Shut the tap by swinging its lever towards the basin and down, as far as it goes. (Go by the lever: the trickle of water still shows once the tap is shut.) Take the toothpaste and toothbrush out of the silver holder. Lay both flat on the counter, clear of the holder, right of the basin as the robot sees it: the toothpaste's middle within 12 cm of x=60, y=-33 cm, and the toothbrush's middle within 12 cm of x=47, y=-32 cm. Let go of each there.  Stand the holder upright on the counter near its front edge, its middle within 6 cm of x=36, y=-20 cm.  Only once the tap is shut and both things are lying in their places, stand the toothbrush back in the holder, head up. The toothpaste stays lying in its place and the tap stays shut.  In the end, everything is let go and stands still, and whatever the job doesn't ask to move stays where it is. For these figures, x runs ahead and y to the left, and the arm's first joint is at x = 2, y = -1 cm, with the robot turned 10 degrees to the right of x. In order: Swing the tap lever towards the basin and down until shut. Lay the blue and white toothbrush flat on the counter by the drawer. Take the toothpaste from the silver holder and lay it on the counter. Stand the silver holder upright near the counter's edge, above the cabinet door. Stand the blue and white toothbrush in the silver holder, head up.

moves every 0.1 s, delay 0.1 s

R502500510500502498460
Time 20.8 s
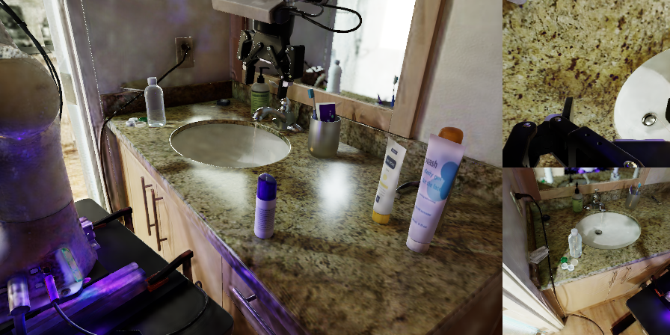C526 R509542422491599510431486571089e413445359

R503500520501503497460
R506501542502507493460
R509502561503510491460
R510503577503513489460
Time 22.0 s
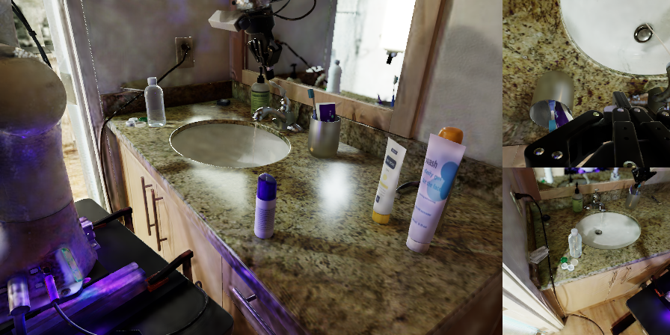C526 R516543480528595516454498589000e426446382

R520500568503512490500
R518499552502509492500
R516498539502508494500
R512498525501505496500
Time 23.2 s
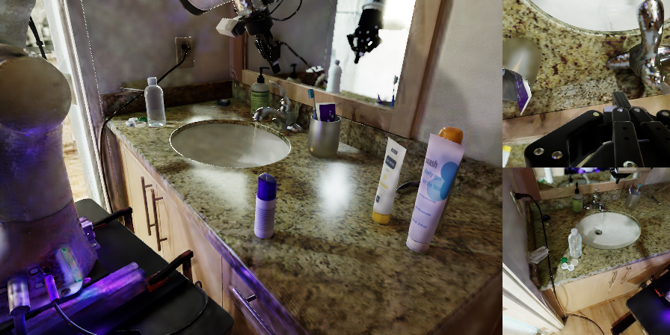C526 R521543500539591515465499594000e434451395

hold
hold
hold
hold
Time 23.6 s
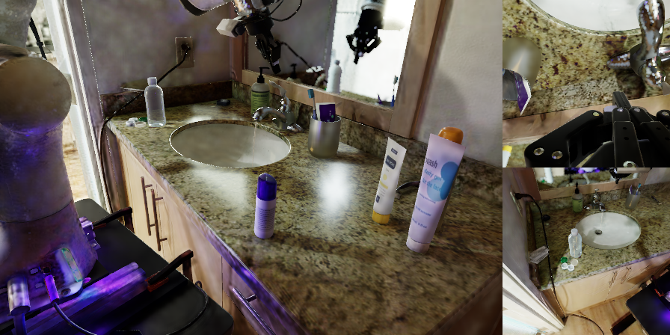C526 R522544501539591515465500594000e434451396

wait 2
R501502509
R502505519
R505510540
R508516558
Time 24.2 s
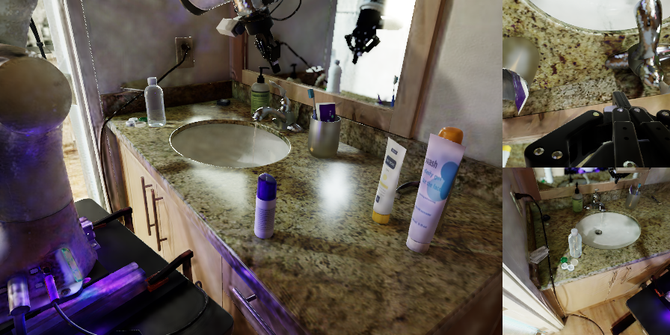C526 R521544504539591515465500594000e436453399

R510519567
R512521569
R511522555
R509522541
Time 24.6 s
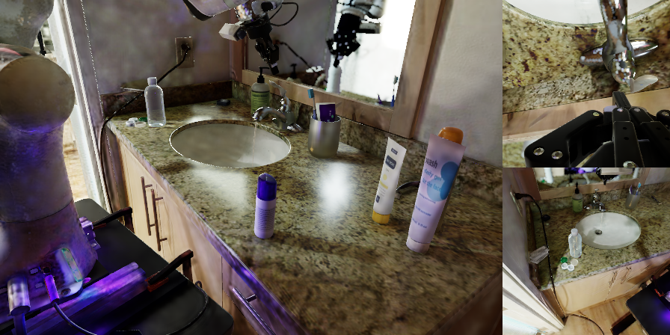C526 R522549521539591514465500594000e441460410

R505521521
R501519507
R497517496
R493515490
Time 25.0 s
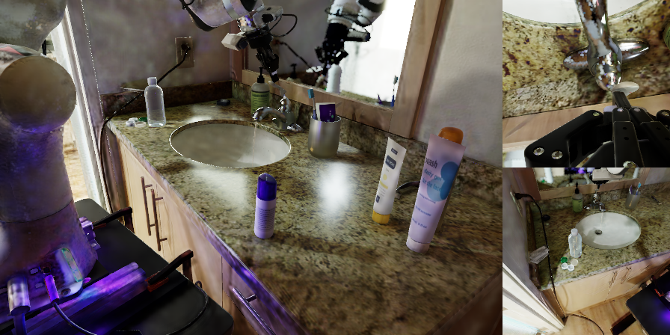C526 R523555526539591513466501594000e443465415

R489518486
R487522481
R486523479
R486522479
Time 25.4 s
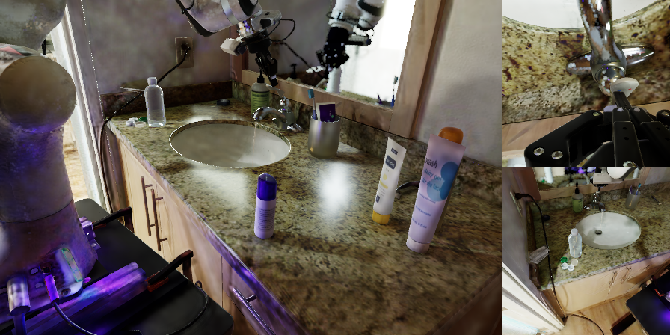C526 R522559524540591513466501594000e443465415

R487521482
R488519486
R490514490
R492510492
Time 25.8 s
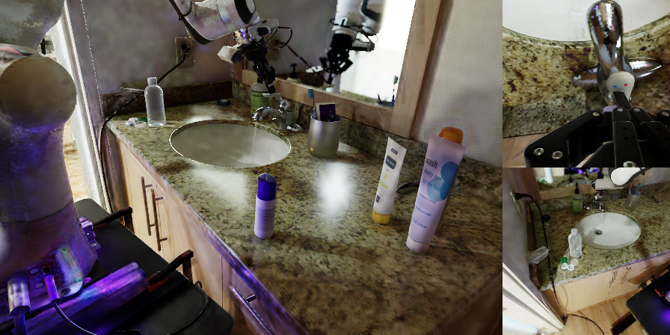C526 R520564521540591513466502594000e442464414

R493508493
R493508493
R493508493
R493508493
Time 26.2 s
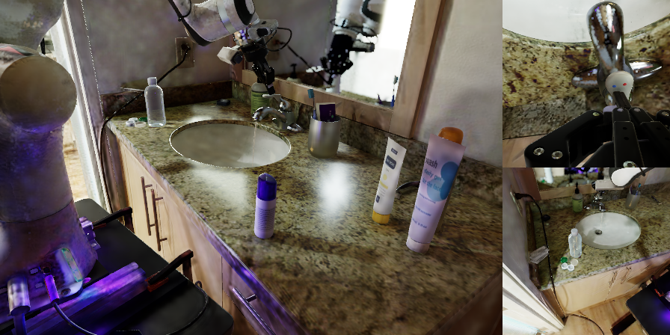C526 R520564521540591513466501594000e442463414

R493508493
R493508493
R493508493
R493508493
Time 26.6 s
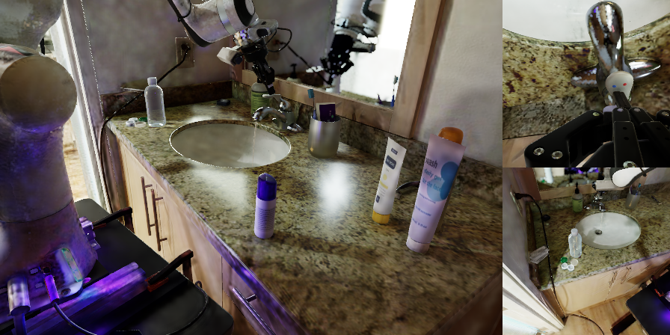C526 R520564521540590514466500594000e442463413

R493499494
R494490495
R497470492500501502530
R500451489501502503530
R509445472504511512526
R517447456506518521517
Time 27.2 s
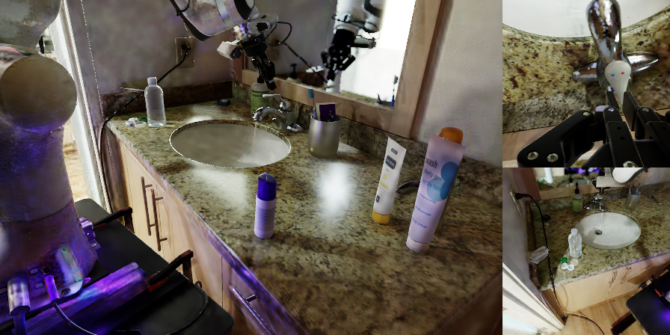C526 R520555519539591514470498596023e441461410

R525455442508523527507
R529462437510525530500
R527467438511526530500
R525468442512526531500
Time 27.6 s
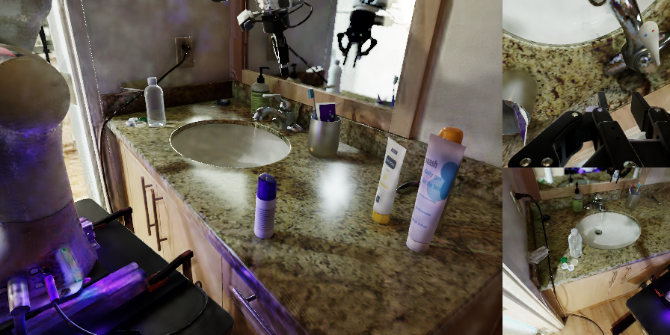C526 R530543500516598514502485599030e443457401

R523467444513526531500
R524466446513526530500
R526470447513527530500
R526474449513527530500
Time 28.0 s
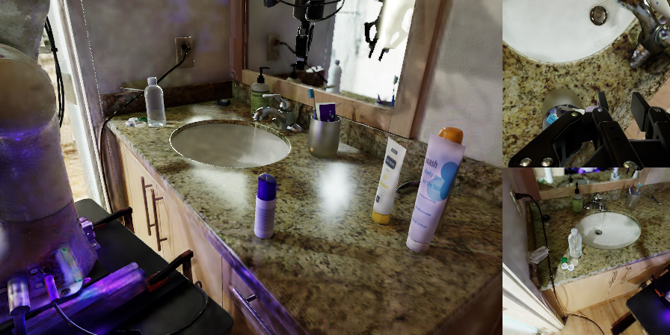C526 R538535481492597524536481591030e447456394

R526494453513527528500
R527513457512525526500
R524527468510521522500
R521533476508517519500
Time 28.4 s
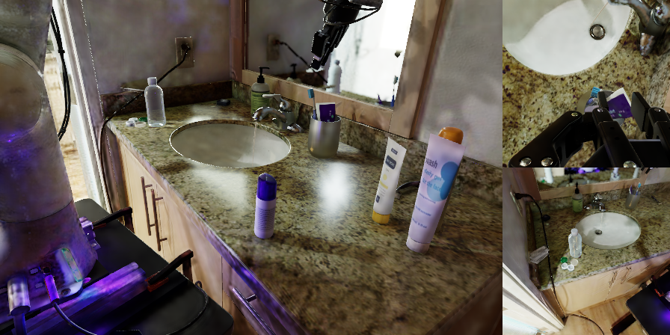C526 R545536464476589538564485576030e453457390

R515527487507512514500
R510518493506509510500
R507506500505506506500
R504497502504504504500
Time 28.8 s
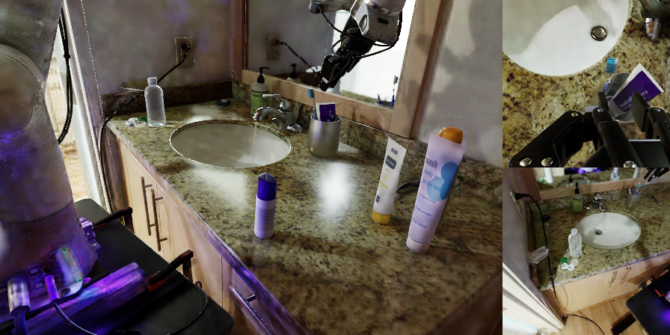C526 R549546459470585544572490568030e459460389

R503492504503503502500
R503491503503502502500
R503492503504501501500
R503492503504501501500
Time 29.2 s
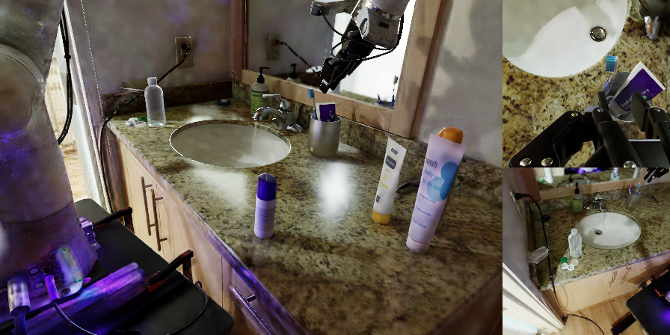C526 R549545459470584545573491567030e459461389

R503494502503501501500
R502496500
R502498499
hold
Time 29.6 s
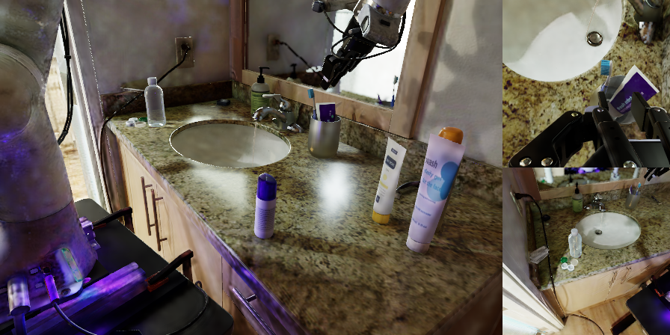C526 R549543459470583547574490566030e460461389

hold
hold
hold
hold
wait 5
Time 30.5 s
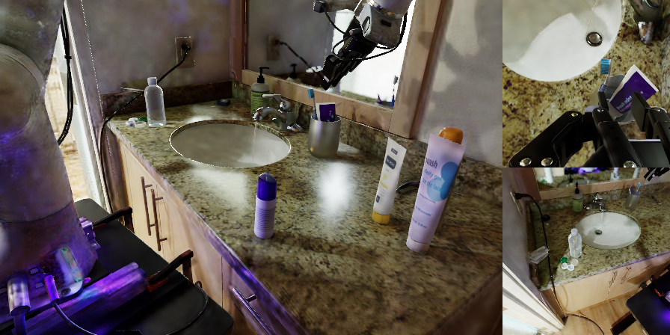C526 R550544459469583547574490566030e460461389

R497510504
R495519507
R491533511499500498500
R488544515
R487545517499501497500
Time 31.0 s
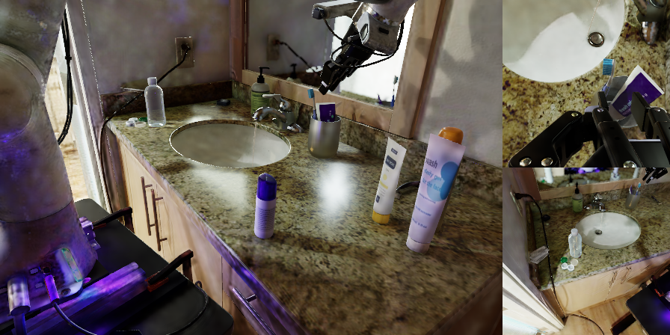C526 R548550461468583546573490567030e461462390

R487542517500502497500
R489533514500502497500
R491525511500502497500
R495515506500502497500
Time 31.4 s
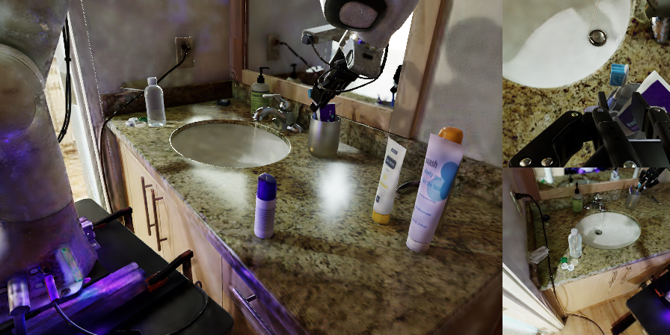C526 R545561467468583546573490567030e461463393

R497508503500502497500
R499504501500501497500
R499502500
R499502500500501497470
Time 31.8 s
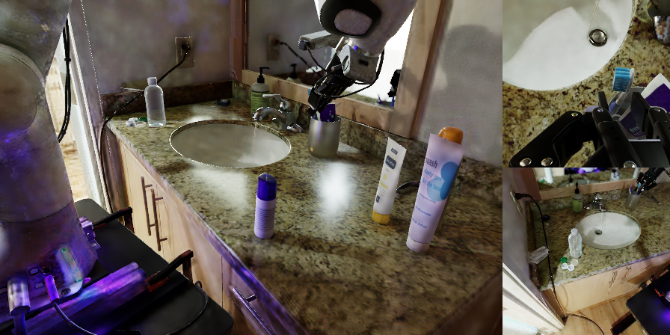C526 R544563467469583546573490567030e462464393

R499503500500502498470
R497502500500501498474
R496500500500501499484
R497498500500501499493
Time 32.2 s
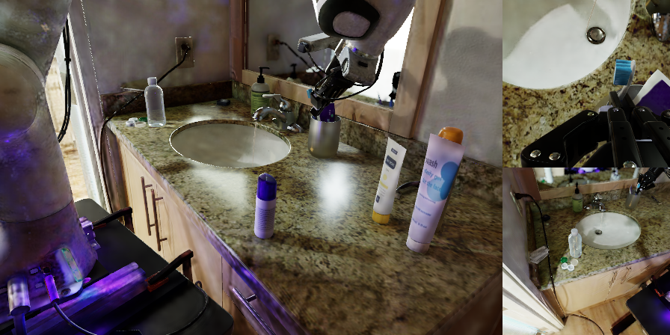C526 R545564468471583547574489566006e461463393

R497497499500500499495
R497497499500500500495
R498498499500500500495
hold
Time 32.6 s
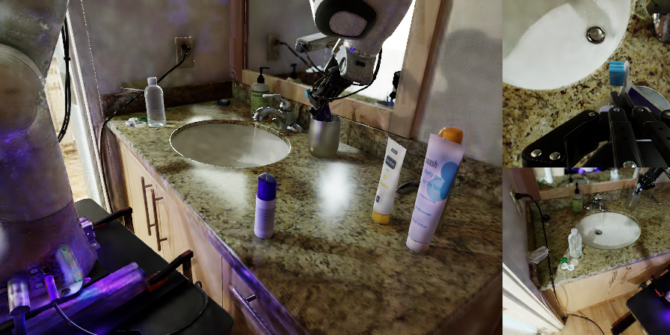C526 R544563467471584547574488566006e460463393

hold
hold
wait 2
R501491501
R501481501
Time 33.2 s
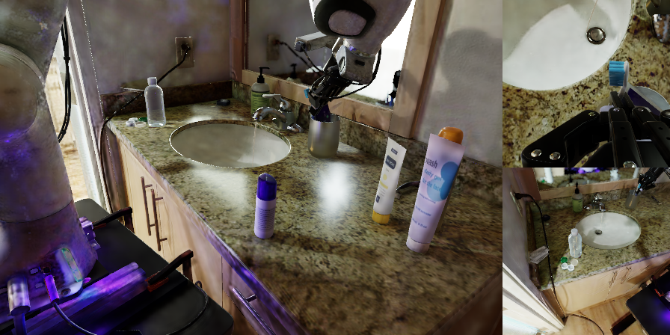C526 R544563467471584547574488566006e460462392

R500461502
R499444502
R497432502
R497427500
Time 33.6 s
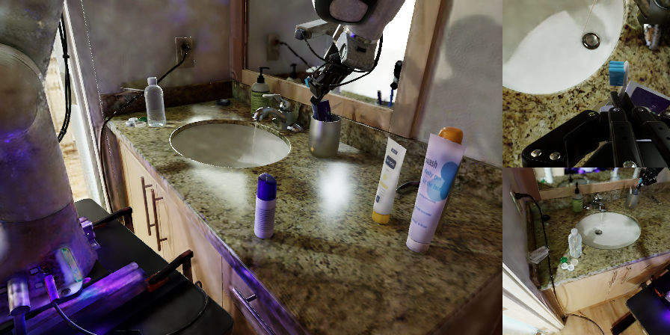C526 R544551469473583549574485566006e457460391

R497435497497500502495
R498445495496500502495
R498455488495500502495
R498460482495500503495
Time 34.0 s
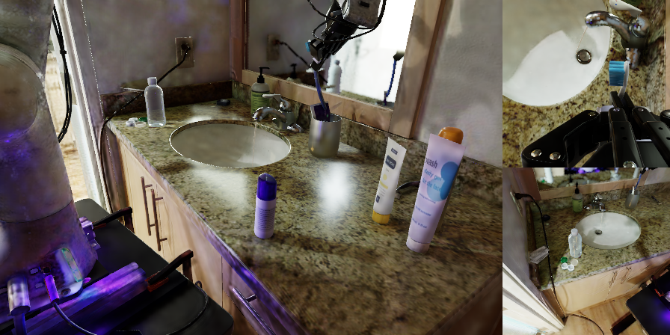C526 R542531470473582550574484566006e452456388

R494475465490500499495
R491488451485500494495
R487518445476501486495
R483544445470502480495
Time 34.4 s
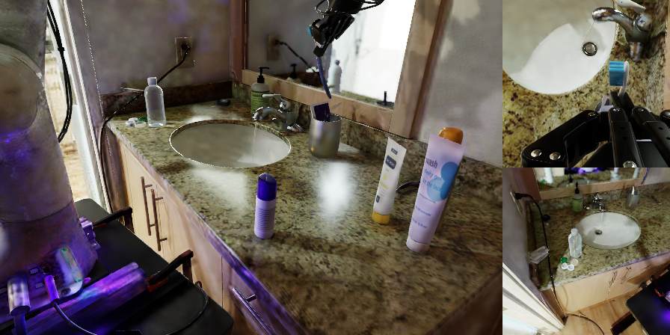C526 R542527459478589541572487568006e447453385

R482563449466502475495
R480571452465501472495
R481572452465501471495
R482570451466501471495
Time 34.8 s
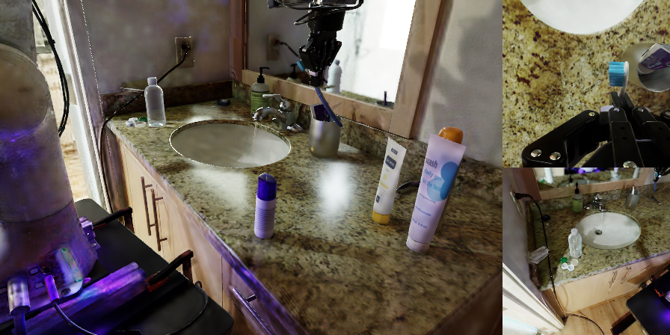C526 R538547445504600505570494571006e437449383

R484568451467500470495
R486566453468500470495
R489559460472500473495
R493553467475500475495
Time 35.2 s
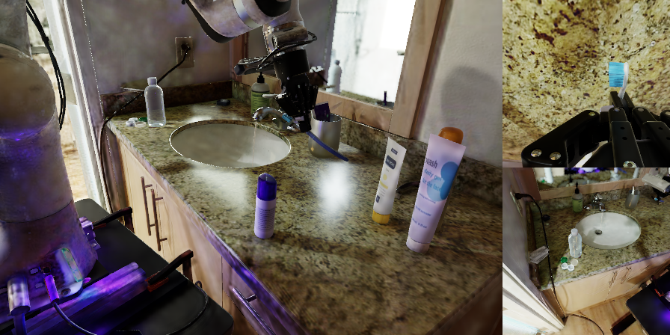C526 R532569430533589470568500573006e435448384

R501546479483500482495
R506541487489501488495
R511537493493501492495
R514535497496501495495
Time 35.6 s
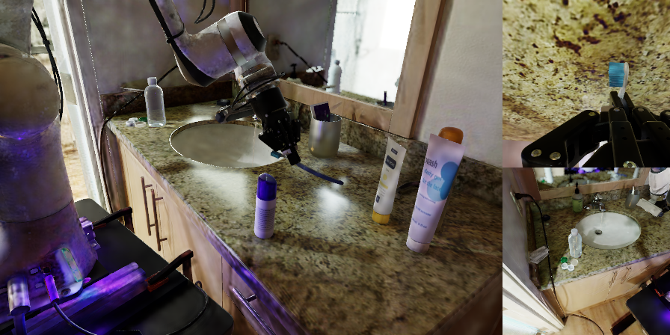C526 R529583424544579458568501573006e439451389

R514530500498500496495
R515526503499500496495
R517516503499500496495
R518508504499500497495
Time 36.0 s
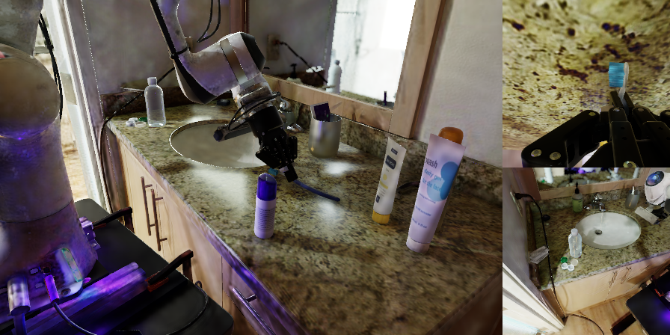C526 R528592423545578457569501573006e443453393

R517503504499500497495
R516502504
R515502504499500497523
R515502503499500497523
